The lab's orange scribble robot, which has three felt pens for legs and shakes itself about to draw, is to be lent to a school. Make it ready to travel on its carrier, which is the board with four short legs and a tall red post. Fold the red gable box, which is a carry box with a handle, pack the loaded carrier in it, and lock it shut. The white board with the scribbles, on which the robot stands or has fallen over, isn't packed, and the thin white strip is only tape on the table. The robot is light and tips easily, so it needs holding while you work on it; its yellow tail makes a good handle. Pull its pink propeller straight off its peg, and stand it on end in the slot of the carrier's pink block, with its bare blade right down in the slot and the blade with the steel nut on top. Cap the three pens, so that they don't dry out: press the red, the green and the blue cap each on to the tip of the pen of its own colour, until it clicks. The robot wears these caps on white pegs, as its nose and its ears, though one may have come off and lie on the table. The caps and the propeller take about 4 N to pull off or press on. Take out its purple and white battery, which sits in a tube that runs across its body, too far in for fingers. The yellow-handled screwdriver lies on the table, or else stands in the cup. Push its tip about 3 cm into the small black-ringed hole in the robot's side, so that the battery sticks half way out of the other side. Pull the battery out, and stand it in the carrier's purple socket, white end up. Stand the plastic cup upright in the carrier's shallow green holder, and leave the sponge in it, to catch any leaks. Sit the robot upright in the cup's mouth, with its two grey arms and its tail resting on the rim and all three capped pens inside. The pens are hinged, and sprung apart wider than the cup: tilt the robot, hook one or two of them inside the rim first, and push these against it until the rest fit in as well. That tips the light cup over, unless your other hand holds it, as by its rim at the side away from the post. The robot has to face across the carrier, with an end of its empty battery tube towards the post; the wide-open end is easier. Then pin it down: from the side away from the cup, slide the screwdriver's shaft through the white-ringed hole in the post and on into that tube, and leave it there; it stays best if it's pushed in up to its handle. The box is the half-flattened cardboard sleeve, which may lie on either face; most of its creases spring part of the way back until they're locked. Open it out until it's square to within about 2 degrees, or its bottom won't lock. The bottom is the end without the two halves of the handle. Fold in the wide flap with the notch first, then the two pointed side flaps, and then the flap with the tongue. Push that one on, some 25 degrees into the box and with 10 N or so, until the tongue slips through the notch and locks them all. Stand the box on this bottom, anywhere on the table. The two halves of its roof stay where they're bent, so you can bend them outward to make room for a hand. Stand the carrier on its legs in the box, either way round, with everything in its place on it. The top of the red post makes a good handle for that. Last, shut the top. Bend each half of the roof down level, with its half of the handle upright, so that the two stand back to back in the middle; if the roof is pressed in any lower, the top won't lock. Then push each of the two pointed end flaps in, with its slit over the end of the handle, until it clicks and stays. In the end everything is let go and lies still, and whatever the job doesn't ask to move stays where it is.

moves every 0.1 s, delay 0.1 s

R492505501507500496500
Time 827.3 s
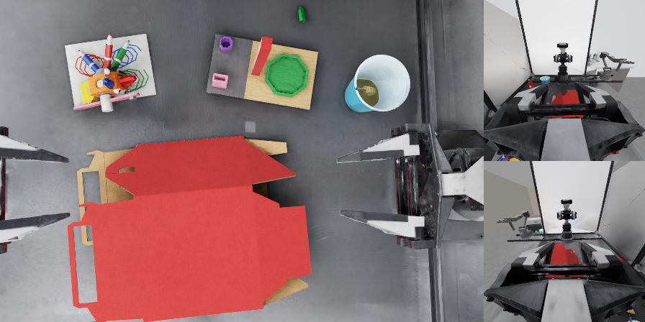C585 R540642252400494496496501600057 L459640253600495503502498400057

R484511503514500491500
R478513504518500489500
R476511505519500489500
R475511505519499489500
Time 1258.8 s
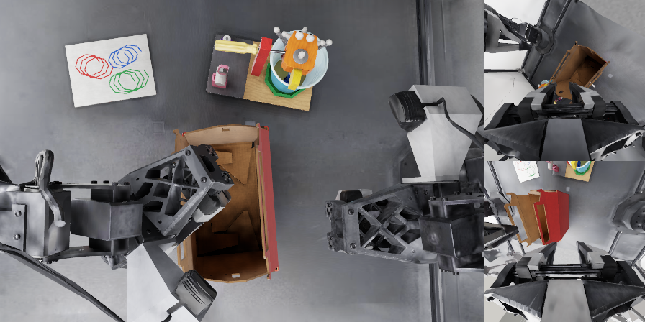C585 R539634245473596503596527506045 L502636248560580502437549440029

R492490503498504500500 L478477498487486490500
R492490502498503500500 L479477498487486490500
R491491501498503499500 L479477499487486490500
R491492501498503499500 L479479498487486491500
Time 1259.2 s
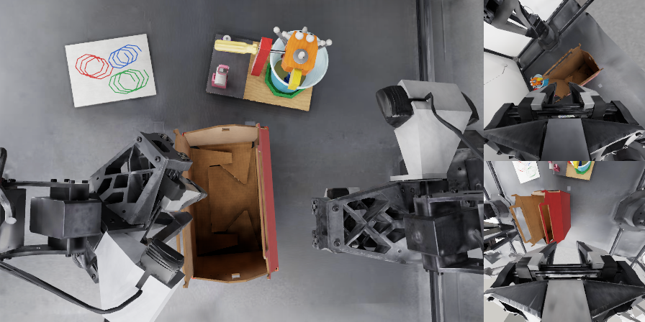C585 R536631245474597502597526502045 L496635248564577502455539420029

R489494502498502498500 L479479497487487491500
R488495503498502497500 L479479496487487491500
R485499503499501495500 L479480496487487491500
R482501504499500494500 L480481496488487491500
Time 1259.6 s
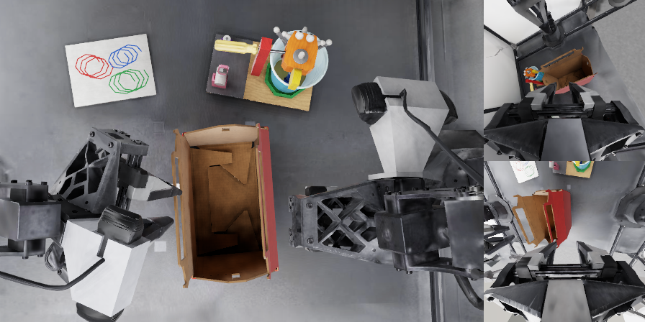C585 R531631245479598500598521500045 L490633248568573502475525407029

R478506504500498492500 L480482497488487491500
R478508504500498492500 L482482497489488491500
R484505503500498495500 L486483498493492492500
R488504503500499496500 L489484498496495493500
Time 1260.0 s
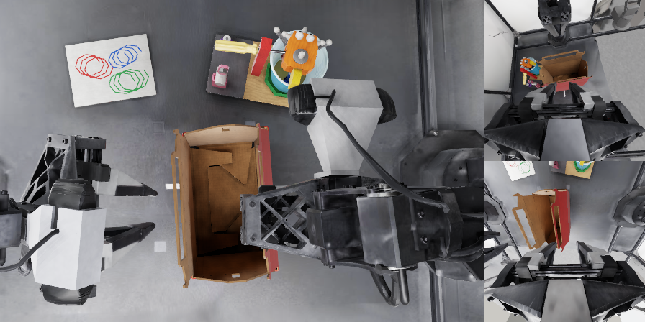C585 R523635246489599500599511502045 L485632247572570503494510401029

R490503503500499497500 L490485497497497494500
R491503504500498497500 L491485498497497494500
R493502504500498498500 L493485498498498495500
R496499504500499499500 L493485498499499495500
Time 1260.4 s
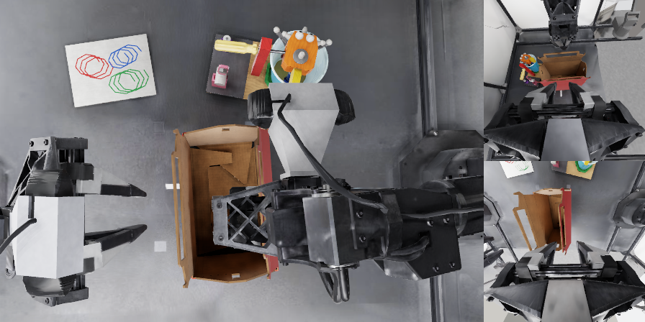C585 R518638246495600500600505504045 L482631247573568504502504400029

R496499504500500499500 L494486498499499495500
R496498503499500499500 L493486498500499495500
R497498504500499499500 L494486498500499495500
R497497504 L494486498500500495500
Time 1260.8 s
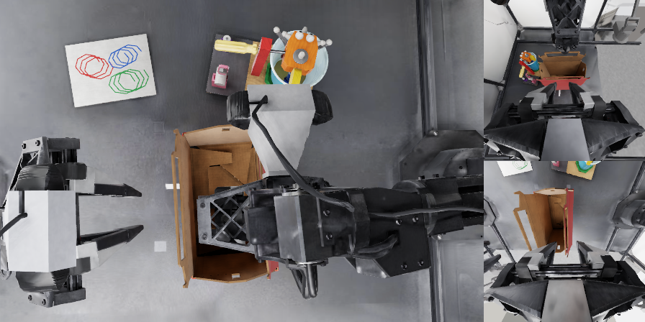C585 R515641246499600501600501505046 L481631247573568505506501400029

R499495503 L495486498500501495500
R502494503 L496486499501501495500
R503492503 L496486499501501496500
R503492503 L496487499501502496500
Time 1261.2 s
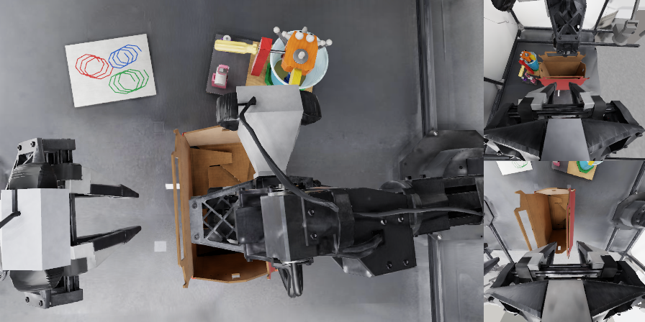C585 R514642246500600501600500506046 L481631246574567505507499400029

R503492503 L497486499502502496500
R503493503 L497486499502501496500
R503493503 L497486500502501496500
R503493503 L497486499502502496500
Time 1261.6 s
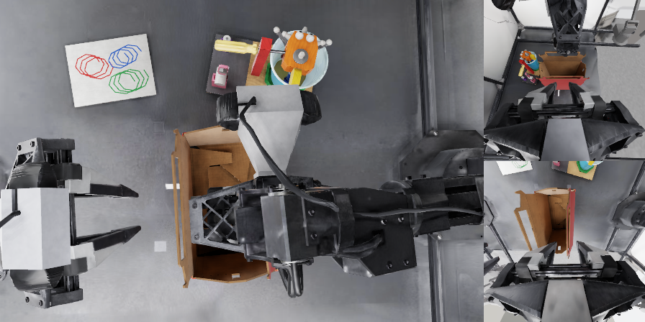C585 R514642246500600501600500506046 L481631246574567505508499400029

R503493503 L497486499502502496500
R503493503 L497486499501502496500
R503493503 L497486499501502496500
R503493502 L497486499502502496500
R503493502 L497486499502502495500
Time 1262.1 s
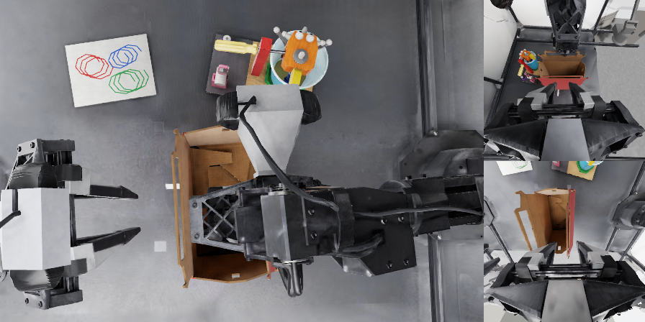C585 R514642246500600501600500506046 L481631246574568504507498400029

R503493502 L497486500502502495500
R503493502 L497486500502502496500
R503493502 L497486499502502496500
R503494502 L497486500502502496500
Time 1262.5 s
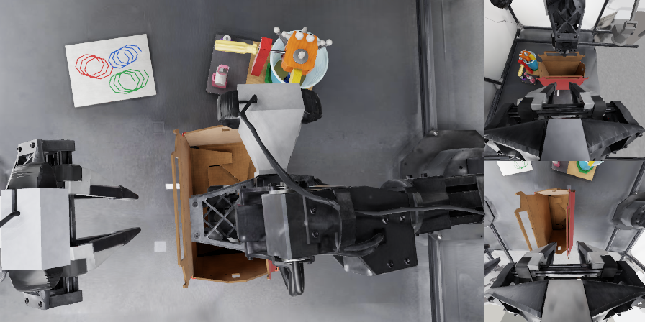C585 R514641247499600501600500506046 L481631246574567504507498400029

R501496501 L497486500502502496500
R501498500 L497486500503502496500
L497485500503502496500
L497485500502502496500
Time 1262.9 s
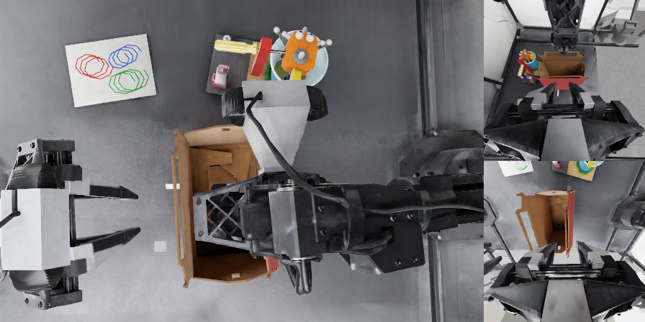C585 R515640247499600501600501506046 L481631246574567504507499400029

L497485500502502495500
L498485500502501495500
L498486499502502496500
L497487499502502496500
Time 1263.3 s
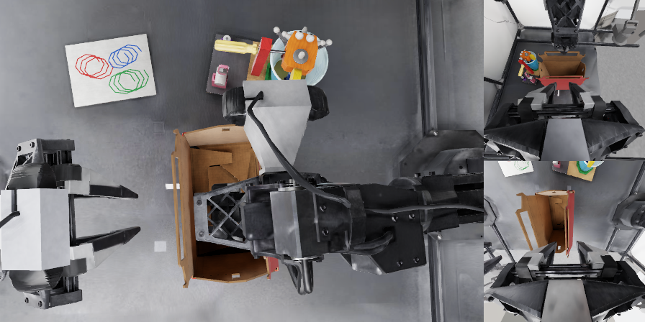C585 R515640247498600501600502506046 L481631246574567505507499400029

L497486499502502496500
L498486500502502496500
R501511502500500492500 L498486500502502496500
R503523504500500485500 L497486500502502496500
R503531505501500482500 L498486500502502496500
R503534505501500482500 L498486500502502496500
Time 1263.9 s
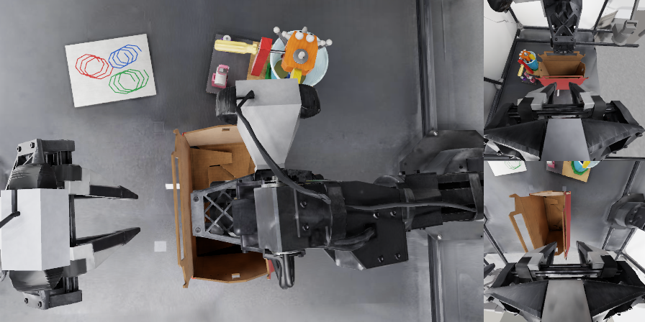C585 R516643248508600501600492506046 L481631246574567504507499400029

R504533503500500487500 L497485499502502496500
R505534502500500490500 L497485500502501496500
R505533501500500494500 L498485500502501495500
R506532500500500496500 L498485500502501495500
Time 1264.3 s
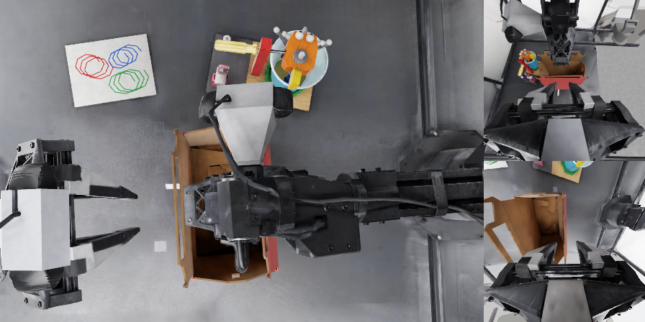C585 R518653249521598502598479506046 L480631246573568505507499400029

R505521499500500498460 L498486499502502496500
R504509500500500499460 L497486499502502496500
R503502500500500499468 L497485499502502496500
R502501500500500499488 L498486499502502496500
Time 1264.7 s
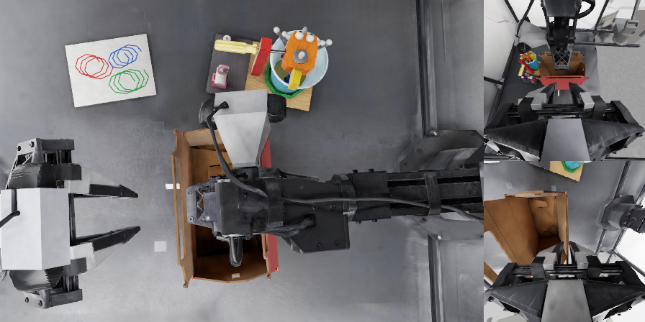C585 R518660249523597502597477506007 L480631246574567505508499400029

L498485499502502495500
R501502500 L498485499502502495500
L497485499501502496500
R501502500 L497486499502502496500
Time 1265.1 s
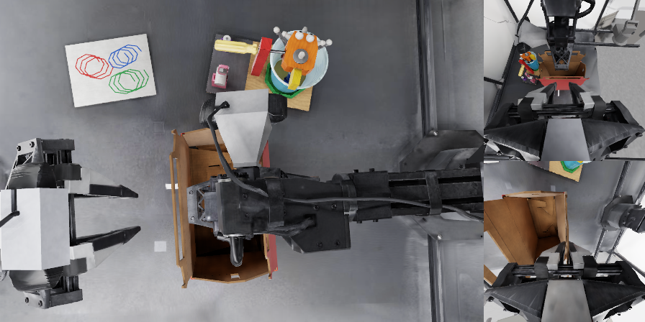C585 R519660249523597502597477506002 L481631246574567505507499400029

R501502500 L497486500502502496500
R503502500500500506498 L497485500502502495500
R505502500499500512498 L498486500502502496500
R507502499499500516498 L498486499502502496500
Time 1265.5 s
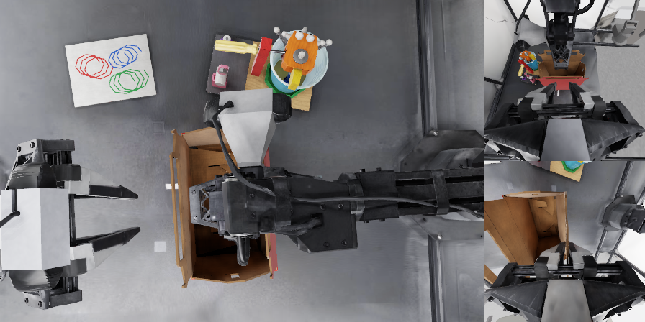C585 R519659249519598501598481506002 L481631246574567504507499400029

R507503500499501517498 L497485500502502496500
R507503500499501517498 L497485500502502496500
R507504499499500517498 L497485500502502495500
R506505500499500517498 L498486499502502495500
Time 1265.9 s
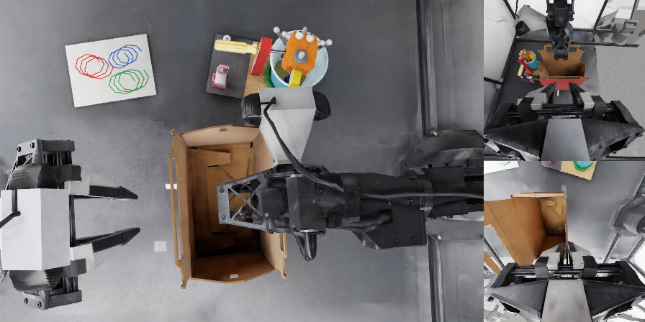C585 R521659249497600500600503506002 L480631246574568504507498400029

R506505500499500517498 L498486500502501496500
R506506500499501516498 L497487500502501496500
R506507500499501516498 L497486500502502496500
R506508500500501517498 L498486500502502496500
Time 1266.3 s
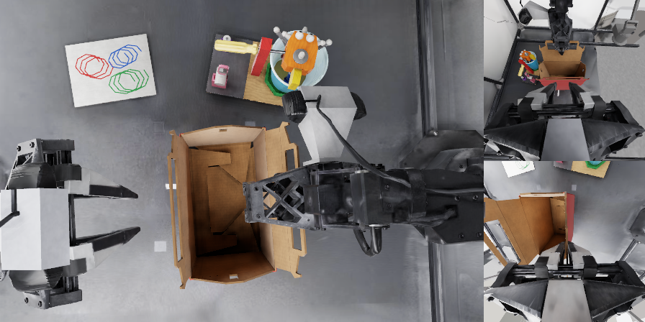C585 R524659250475597499597525506002 L481631246574567505507499400029

R505509500499500517498 L498486500502502496500
R504510500499500516498 L498486500502502496500
R504510500499500516498 L498486500502502496500
R504511500499500516498 L498486500502501496500
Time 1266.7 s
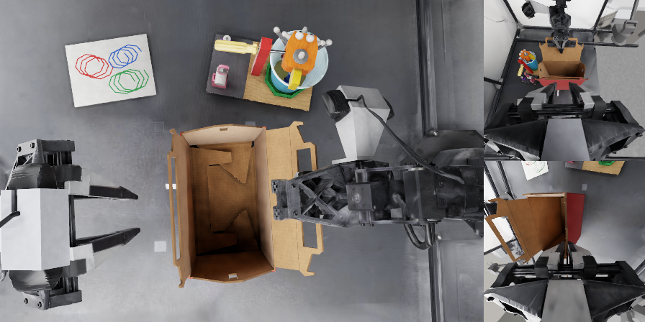C585 R526660250454589498589546505002 L480631246574567504507498400029

R504511500499500516498 L498486500502501496500
R503511500499500517498 L498486500503502496500
R503512500499500517498 L498486500502502496500
R503512500499500516498 L498486500502502496500
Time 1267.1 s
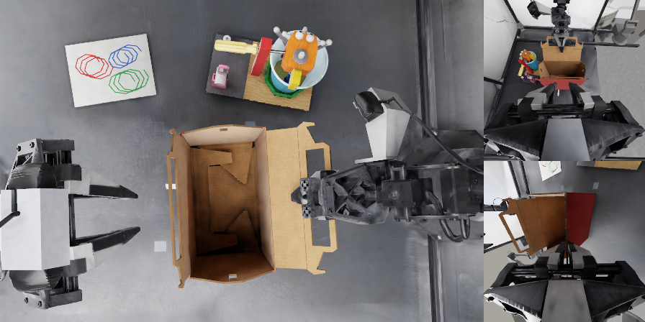C585 R529661250435576497576565504002 L480631246574567505507499400029

R502512500500500516498 L498486500502502496500
R501513500500500515498 L498486499502502496500
R501513500499500515498 L498486500502501496500
R501514500499500515498 L498486500502501496500
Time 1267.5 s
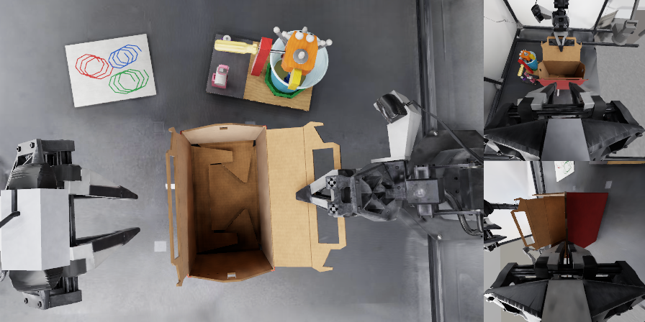C585 R530662250420560496560580503002 L480631246574568504507499400029

R502514500499500516498 L498486500502502496500
R500512500500500509498 L498486499502502496500
R499510499 L498486499502502495500
R498509499500500499530 L498486500502502495500
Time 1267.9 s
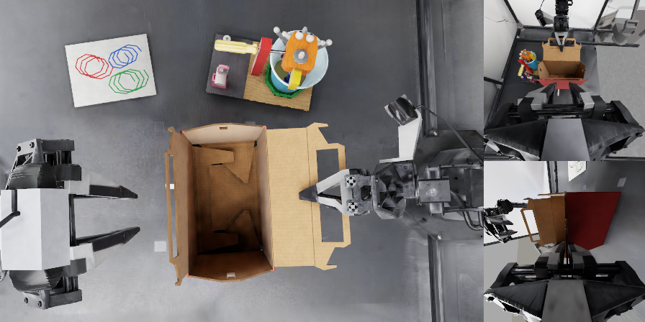C585 R531664250411545496545589502002 L480631246574568505507499400029

R498509499501499498530 L498485500502501496500
R498510499501499498521 L497486500502501496500
R498511499 L497487499502502496500
R498511499 L498486498502502496500
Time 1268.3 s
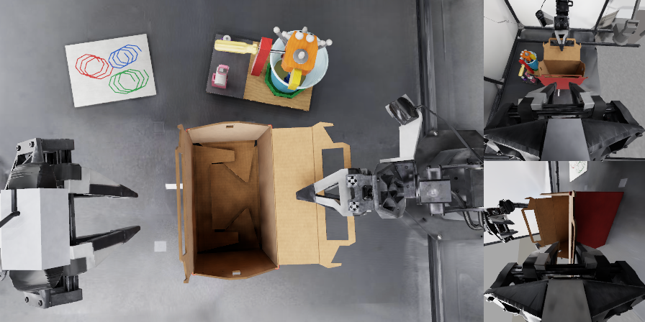C585 R531663250410544496544590502031 L481631246574567505507499400029

R498511499500500497500 L498486499502502496500
R499511499500500497500 L498486498501502496500
R512503499500499497500 L498486498501502496500
R524497500500499497500 L497486499502502496500
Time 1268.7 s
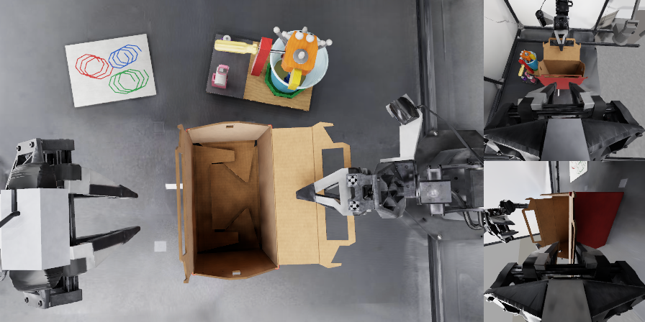C585 R532663251410544496544590502031 L480631246574567505507499400029

R532492500500500497500 L498485500502502496500
R533492501500500496500 L498485500502502495500
R530492504501501494500 L498486500502502496500
R526491506502501492500 L498485499502502496500
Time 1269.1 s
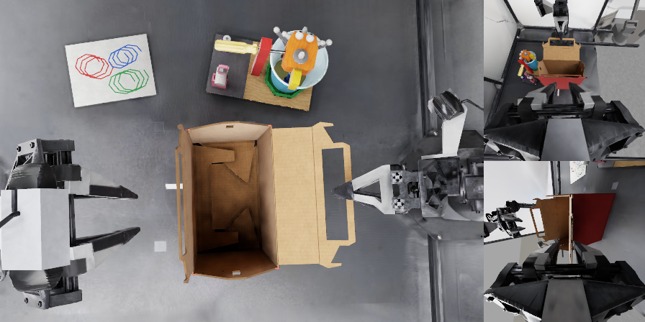C585 R544657251410544497544590502031 L481631246574567504507499400029

R515486517505505487500 L498486500502502496500
R506484526507509483500 L498486499502502496500
R501486531509511481500 L498486500502501496500
R499490533509511480500 L498486500502501496500
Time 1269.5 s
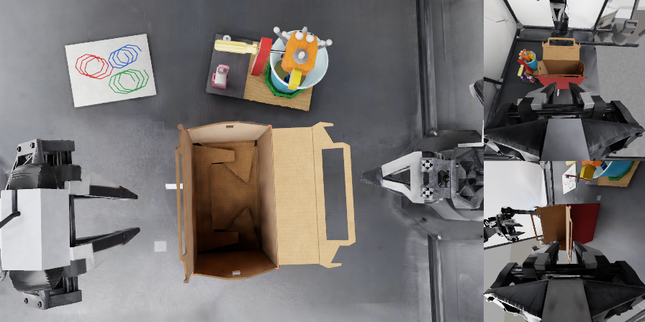C585 R550651256415553504553585503031 L480631246574568504507499400029

R497496534510511479500 L498486500502502496500
R495499535510511479500 L498486499502502496500
R489504534510510479500 L498485500502502495500
R485507534510509479500 L498486500502501495500
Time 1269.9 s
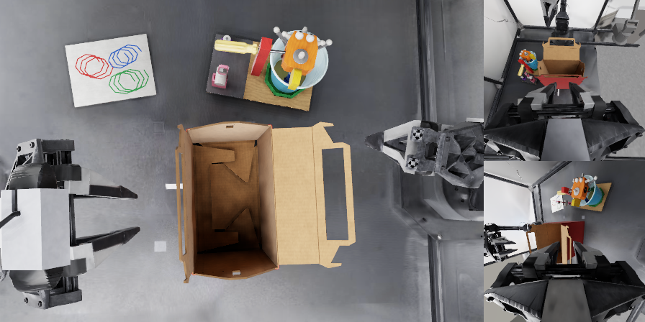C585 R551647269432570523572569504031 L480631246574568505507499400029

R479511534510508479500 L498485500502501495500
R474514533510508478500 L497486499502502496500
R470517531509507479500 L497486499502502496500
R468518530508506480500 L497486499502502496500
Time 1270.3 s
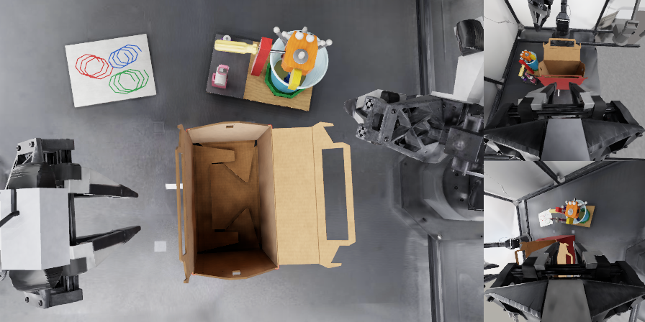C585 R547649279450579537585553503031 L481631246574567505508499400029

R474515522506505485500 L497486499501502496500
R474516522505505485500 L497486499501502496500
R471518524505506484500 L497486499502502496500
R473518522505506486500 L497486500502502496500
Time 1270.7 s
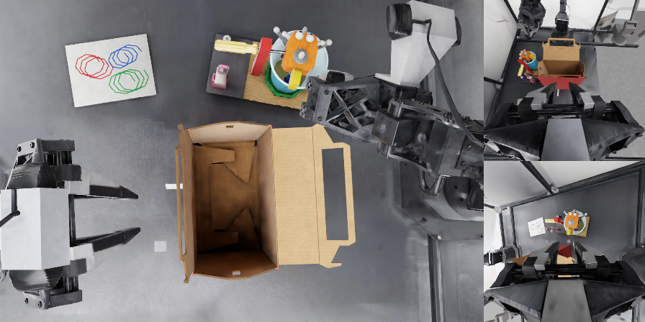C585 R536654288471584547595533500031 L481631246574567504507498400029

R474519522504506486500 L497486500502502496500
R474519522504507486500 L498486500502502496500
R476518521503507487500 L497486500503502496500
R484513514502505491500 L497486500503502496500
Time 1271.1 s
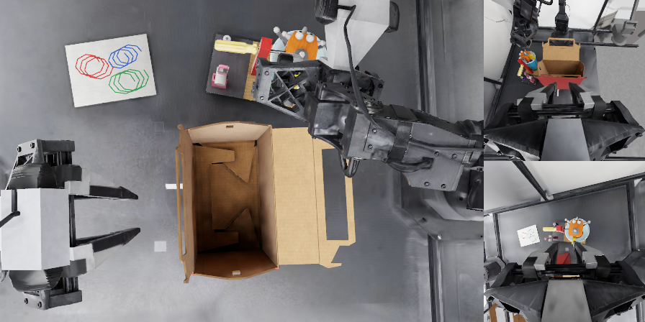C585 R528659296489585552598517494031 L481631246574567504507498400029

R488512512502504493500 L497486500502502496500
R488512512502504493500 L498485500502502496500
R488512512502505493500 L498485500502502496500
R490511510502504494500 L498486500502501496500
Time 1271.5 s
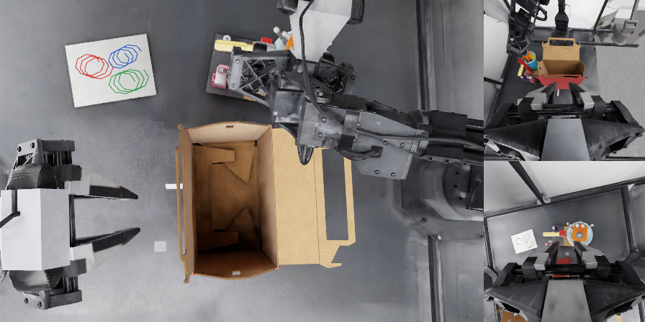C585 R524663300498584554599509489031 L480631246574568504507499400029

R491509508502504495500 L498486500502501496500
R493509507501503496500 L498486499502502496500
R493508507501503496500 L498486499502502495500
R493507508501503496500 L498486499502502495500
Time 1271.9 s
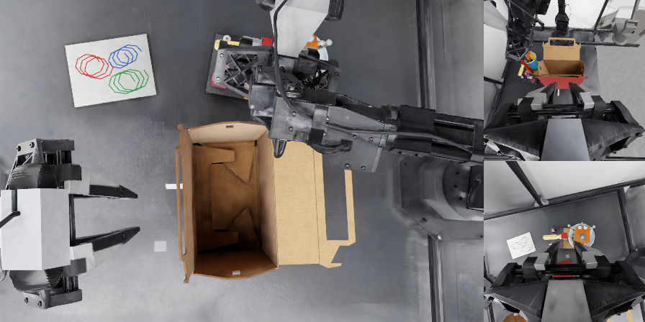C585 R521665302504584554599504485031 L480631246574568505507499400029

R493508508502503496500 L498485500502502496500
R495506505502502497500 L497486500502502496500
R497505503 L497487500502501496500
R498503502 L497486500502501496500
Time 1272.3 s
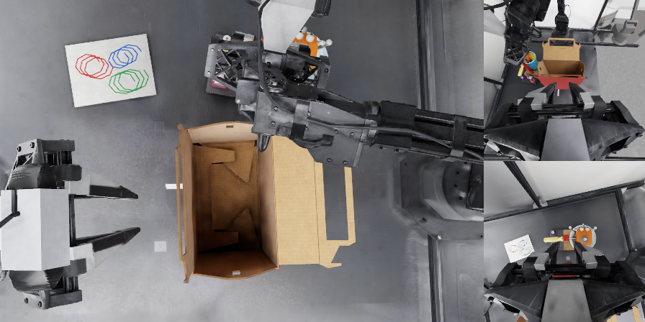C585 R520666303508583555599501483031 L481631246574567504507499400029

R497503501 L497486500502502496500
R497503501 L498486499502502496500
R498504501 L498486499502502496500
R498504501 L498486499502502496500
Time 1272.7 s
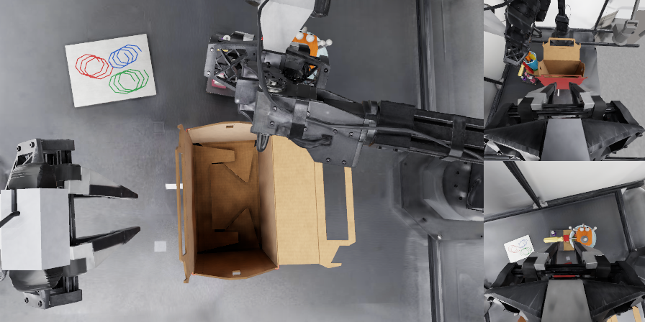C585 R520666304509583555599501483031 L481631246574567505507499400029

R498504501 L498486499502502496500
R498504501 L498486499502502496500
R498504501 L498486499502502496500
R498503501 L498486499502502496500
R499502501 L497486499501501496500
R498502500 L498490499501501497500
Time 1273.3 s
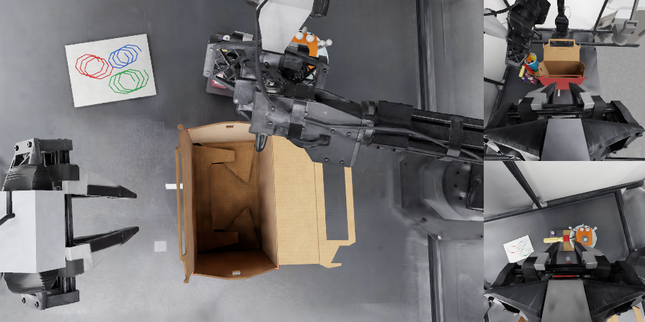C585 R520667304509583555598501483031 L480630246575566505506500400029

R498502501 L500494499
R498502501 L500495500
R499502501 L500495500
R498502500 L500496500
R499502501 L500496500
R499502501 L500496500
R498502501 L500497500
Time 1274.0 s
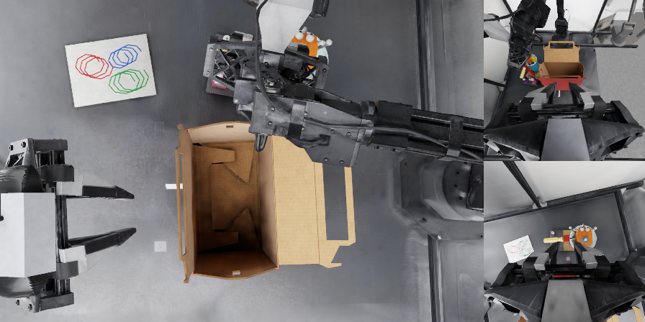C585 R520667304509583555598501483031 L480628246576565505506500400029

R498502501
R498502501
R498502500
R498502500
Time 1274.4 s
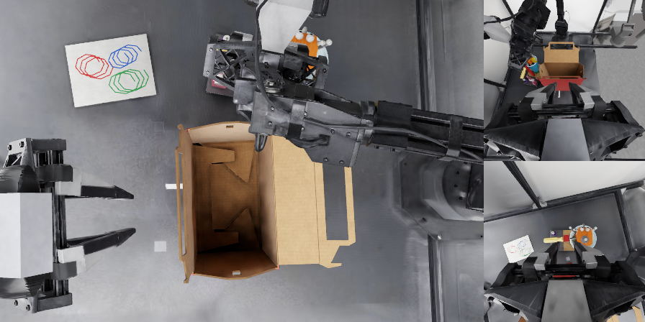C585 R520667304509583555598501483031 L480628246576565505506500400029

hold
hold
R500509503
R500515506501499501500
R502519506
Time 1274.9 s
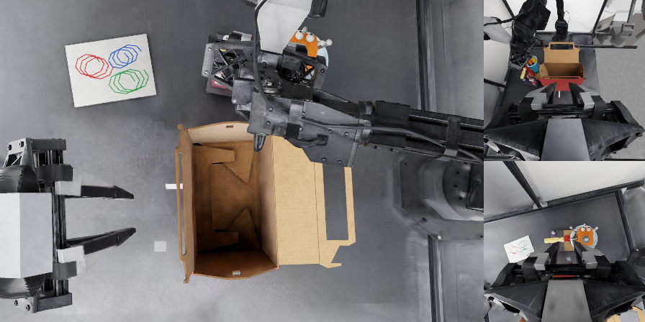C585 R519668304508583556598502483031 L480628246576565505506501400029

R503518506
R503516505
R503514504
R504513504501500499500
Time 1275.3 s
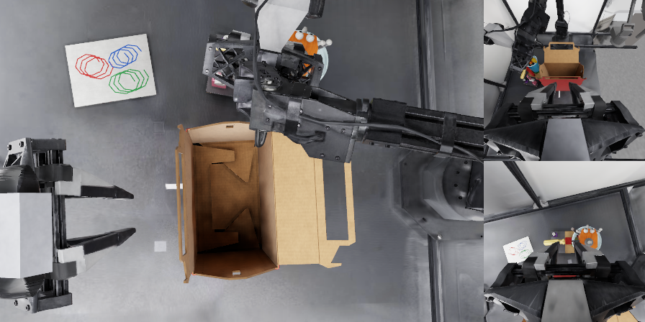C585 R519672306507582556599503483031 L480628246576565505506501400029

R504512504
R504512504
R504512504
R504510502
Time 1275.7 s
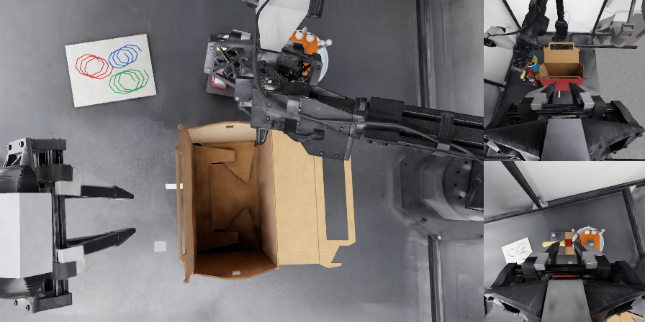C585 R519675307506582557599504484031 L480628246576565505506501400029

R503507501
R503506500
R503506500
R503505500
R503505500
R503505500
